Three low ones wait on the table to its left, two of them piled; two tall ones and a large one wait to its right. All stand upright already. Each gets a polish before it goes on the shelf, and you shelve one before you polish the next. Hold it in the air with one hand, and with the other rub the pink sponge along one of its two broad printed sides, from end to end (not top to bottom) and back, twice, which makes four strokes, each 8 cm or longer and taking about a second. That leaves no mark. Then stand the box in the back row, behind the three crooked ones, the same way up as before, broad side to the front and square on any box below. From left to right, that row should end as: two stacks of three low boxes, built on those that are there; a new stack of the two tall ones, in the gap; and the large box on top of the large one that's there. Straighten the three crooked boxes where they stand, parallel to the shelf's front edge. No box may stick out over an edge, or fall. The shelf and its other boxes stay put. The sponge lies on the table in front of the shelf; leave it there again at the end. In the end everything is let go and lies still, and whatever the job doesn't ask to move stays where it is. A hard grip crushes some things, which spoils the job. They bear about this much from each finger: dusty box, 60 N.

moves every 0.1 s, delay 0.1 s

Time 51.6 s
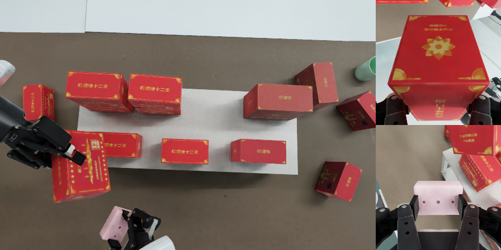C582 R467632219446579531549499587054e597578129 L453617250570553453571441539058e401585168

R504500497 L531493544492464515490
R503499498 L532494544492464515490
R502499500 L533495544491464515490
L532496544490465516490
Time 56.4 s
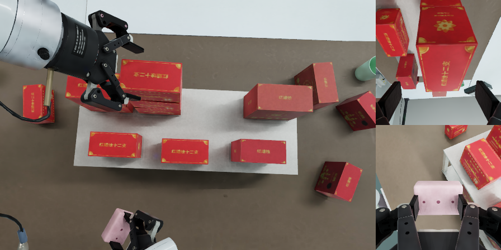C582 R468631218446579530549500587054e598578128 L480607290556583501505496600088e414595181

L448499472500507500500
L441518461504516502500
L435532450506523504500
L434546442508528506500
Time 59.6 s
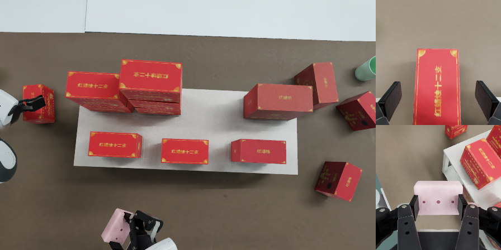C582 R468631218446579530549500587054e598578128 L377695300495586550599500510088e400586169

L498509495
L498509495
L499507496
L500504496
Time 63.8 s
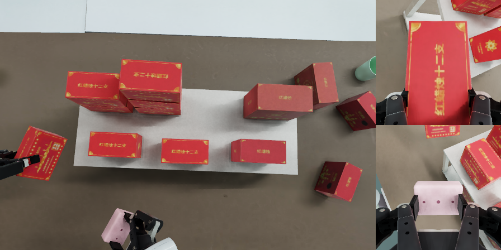C582 R468632218446579530549500587054e598578129 L409660249571566524570435471058e397579125

R497510515 L560444451493509483490
R495515522 L565444457492508485490
R493519529 L566455464493506489490
R491522532 L565467469495503493490
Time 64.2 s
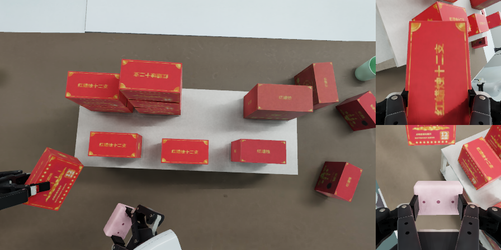C582 R468635222446579530549500587054e596578131 L427646236582555513556424468058e397581114

R490520532 L555484475496501496490
R490517531 L545496480497499498490
R491511527 L530502487498497499490
R493506523 L521504492498497499490
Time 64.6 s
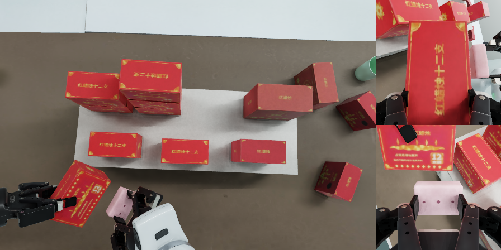C582 R466642229446579530549501587054e593579137 L442645230584554509554422467058e398583108

R494502519 L515502495498497498490
R496500515 L512500498498497498490
R497498512 L509496499499497498490
R498497510 L506493500
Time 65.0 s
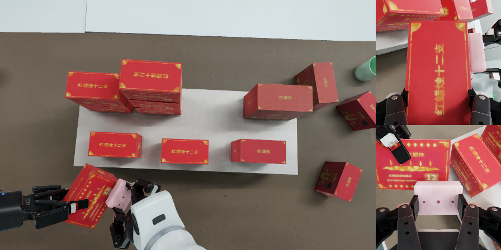C582 R465644232446579529549501587054e591579140 L446649229584554509553422469058e398584107

R498496509 L504490500
R498496509 L504489500
R498496509 L504488500
R499498507 L504489500
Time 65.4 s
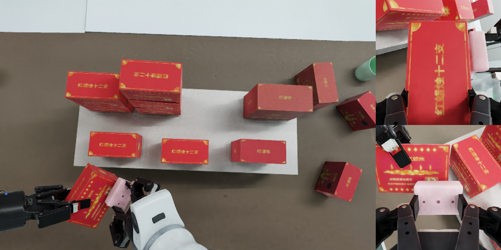C582 R465643233446579530549501587054e591579141 L446649229584553510553421469058e398584106

R498499505 L503490499
R498500501 L502492499
R499500499 L500495500
hold
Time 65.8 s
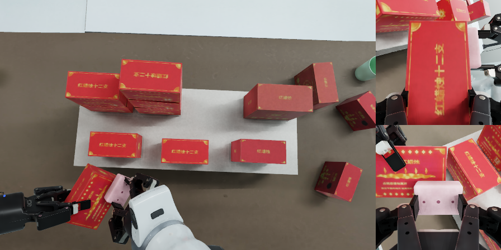C582 R464643235446578530549500587054e590579142 L447646228584553511553421469058e398584105

R501500498
R502500499 L499502501
R502500499 L499502500
R502500499
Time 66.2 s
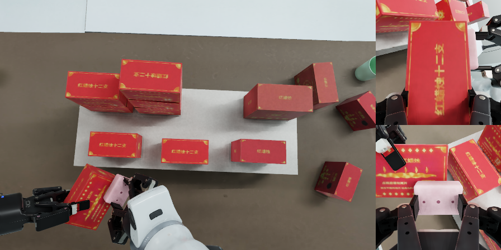C582 R464643235446578530549500587054e590580142 L447646228584552511553421470058e398585104

R502500499
R502500499
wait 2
R499507506
R497515513
R495515509
R492513503
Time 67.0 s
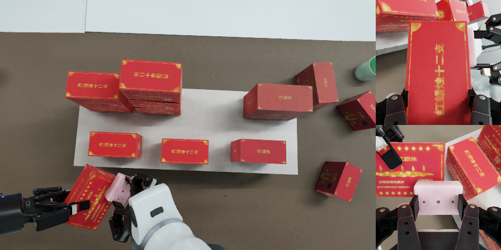C582 R465645236447579530549500587054e589580142 L447646228584552511553421470058e398585104

R484508487
R477505473
R469504458 L501499501
R464505446 L501498501
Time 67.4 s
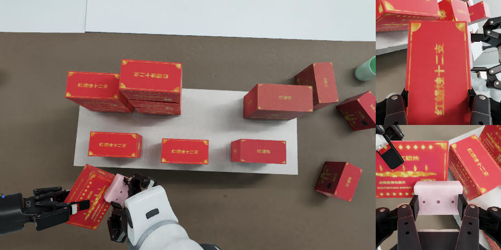C582 R462646232448579531550499587054e589580143 L446647228584552511553421471058e398585104

R464506442 L502497501
R466507441 L503496501
R473508452 L503496501
R480509462 L503496501
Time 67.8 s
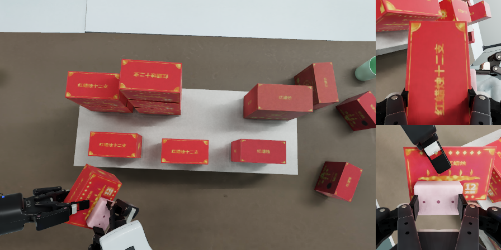C582 R453645218448579532550498587054e588580141 L446647228584553511553421470058e398585104

R490510480 L503496501
R498509494 L503497501
R507509512 L502499500
R515510525
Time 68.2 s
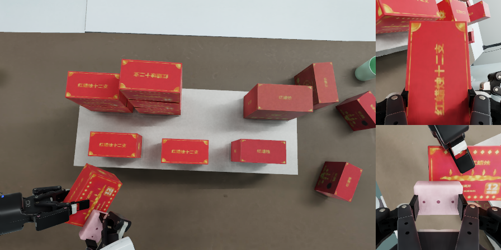C582 R451645215447579531550499587054e588580140 L446646229584553511553421469058e397584105

R523510540
R530510552 L501500497
R532510556 L501500496
R531510554 L501499495
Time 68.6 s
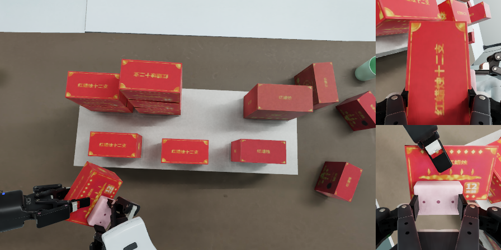C582 R458645227447579531550499587054e588580142 L446646230584553511554421470058e398584106

R523511541 L501499495
R514511529 L500499496
R502511510 L499499498
R494510497 L498499499
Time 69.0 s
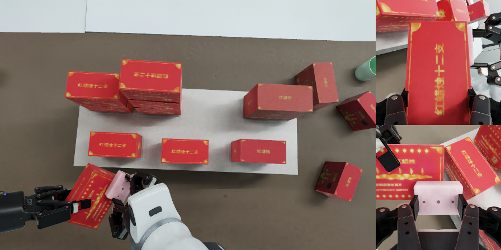C582 R465645237448579533551498586054e589580143 L447646229584553509553420470058e398584106

R484508481499498502490 L498499499
R477508468499498502490 L498499500
R468508452 L498499500
R463508440 L498499500
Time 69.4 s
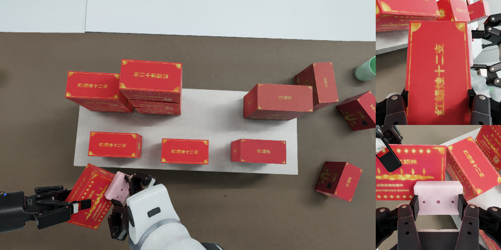C582 R462645233448579532551498586054e589580143 L447647229584553510553420471058e398584106

R463509436 L499498500
R464510436498498502490 L501498499
R472511449 L501498499
R479511460 L501498499
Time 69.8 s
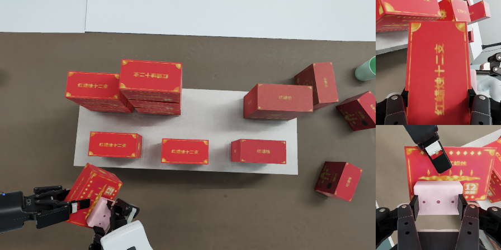C582 R453645218448579532550499586054e588580141 L446647229585552510553420470058e398584106

R489511479 L501498499
R497511493
R506511511
R514511524
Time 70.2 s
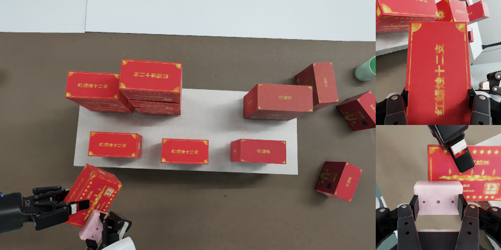C582 R451645215447579532550499587054e588580140 L446646229584552511553421470058e398584105

R523511540
R529511552 L501501499
R531511556 L501501498
R530511554 L502501497
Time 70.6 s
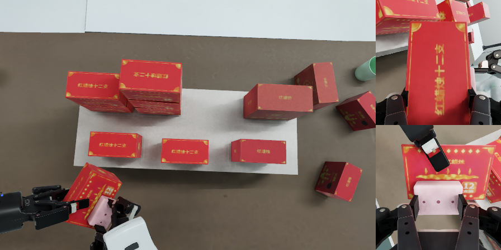C582 R458644227447579532550499587054e589580141 L446646229584553511553421470058e398584105

R521512541 L502501498
R513512529
R510502511
R510490498
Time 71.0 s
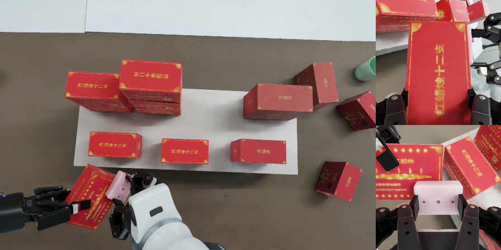C582 R465645237448579532551498586054e590580142 L447646229584553511553421470058e397584105

R513479485 L496492503500501501490
R518470475 L494485506
R521476465 L490470516505506506490
R524486457 L484459526510511512490
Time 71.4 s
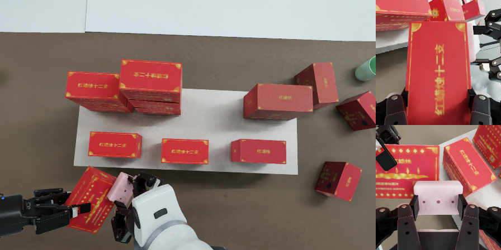C582 R468639234448579531551499586054e592579139 L448641228585551509551420467058e397585104

R525511455499495501490 L481454539514518517490
R524532455497492500490 L480455552517523521490
R521556462494485497490 L483466569519526521490
R518571471491480495490 L485479584519528521490
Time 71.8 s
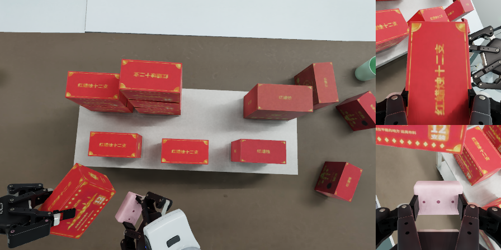C582 R473645222448581526545500589054e596578132 L446621232579561506553436444058e397583111

R513580480490478491490 L486491593518530520490
R507585485490478488490 L486498598518531520490
R497588490491479484490 L485501599518531519490
R490590492492480482490 L484501598519531518490
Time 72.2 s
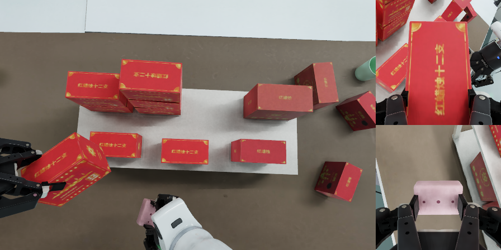C582 R480669216457590508526504597054e593579138 L446613251570572499541459419058e398579133

R486589497495482478490 L484503597520531517490
R482587501497484475490 L484506596520531517490
R481578502499488475490 L488516592520530516490
R481570501500490477490 L491526589519529515490
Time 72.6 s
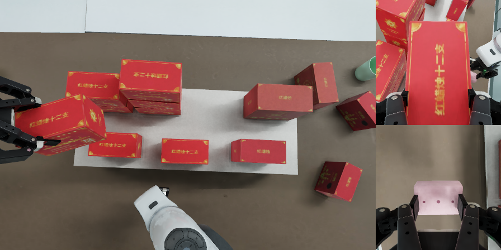C582 R480695216482598500511502599054e582584152 L446607270561579496517482403058e400582157

R483556500501493482490 L494538577515523513490
R486545500501495487490 L495545565511518511490
R490532501501498493490 L494546551507511510490
R494524501501499496490 L492544540504506508490
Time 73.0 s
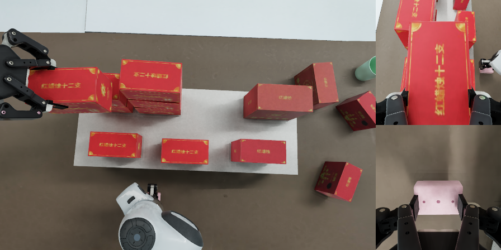C582 R476710216498600500505500600054e571591162 L450611284556583495498495400058e403588173

R496517500 L489539533502503508490
R497514499 L488536530502502507490
R496510499 L486533528502501507490
R495508499 L486532528502501506490
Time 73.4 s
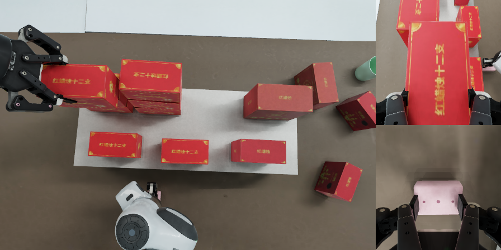C582 R477714216500600500506500600054e569593164 L451614286555583494496495400058e404590177

R494507499 L485531528502501506490
R494506498 L485531528502500506490
R494506498 L485531528502500506490
R494506498 L485531528502500506490
